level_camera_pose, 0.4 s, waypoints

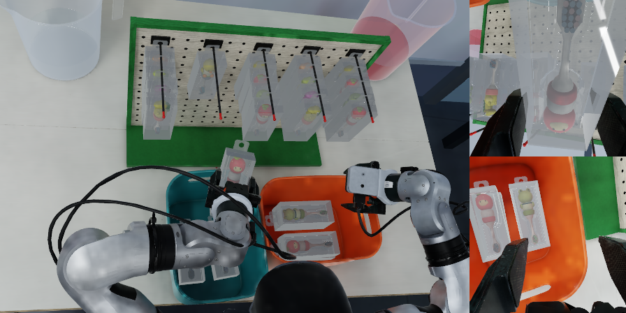R 407 771 307, -38 89 26, 6 -26 96, 60. L 167 717 290, 17 56 81, -98 4 17, 49. Camera 978, 21 89 41, 97 -23 0
R602693327462589526506474596060 L542679322517556581402504517049

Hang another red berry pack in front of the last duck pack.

L536674326515508599401497515007
